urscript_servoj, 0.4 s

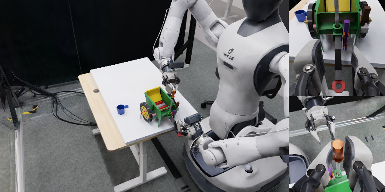R joints -128 73 89 -121 3 -18 -50, 374 -61 269, 24 90 -37, 97 -24 4, 14. L joints 34 -47 17 -82 48 -23 47, 364 27 135, 10 -99 -2, -100 -10 0, 38. Camera 880 695 971, -32 -71 -63, -91 41 0
servoj([-2.2297, 1.2727, 1.5538, -2.1148, 0.0482, -0.3125, -0.8678]) # right
rq_move(227) # right
servoj([0.5909, -0.8267, 0.2906, -1.4392, 0.8360, -0.3993, 0.8161]) # left
rq_move(179) # left

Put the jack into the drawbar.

servoj([-2.2593, 1.2687, 1.5536, -2.1081, 0.0378, -0.2926, -0.8750]) # right
rq_move(255) # right
rq_move(180) # left
